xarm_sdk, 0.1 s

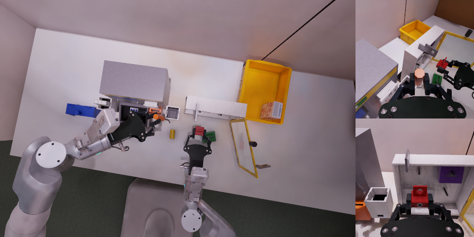R 594 -115 180, 98 1 -18, 1 -100 1, 27. L 620 26 269, 49 -79 -36, -80 -57 17, 14. Camera 605 -44 812, 5 1 -100, 14 -99 0
right.set_servo_cartesian([593.9, -115.4, 180.3, 176.4, -79.5, 4.1])
right.set_gripper_position(336)
left.set_servo_cartesian([619.8, 26.1, 269.1, 154.4, -66.3, -30.7])
left.set_gripper_position(176)

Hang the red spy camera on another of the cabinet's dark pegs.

right.set_servo_cartesian([605.5, -115.1, 177.4, 176.3, -79.0, 3.0])
right.set_gripper_position(212)
left.set_servo_cartesian([589.6, 40.0, 264.2, 167.2, -68.8, -43.7])
left.set_gripper_position(0)
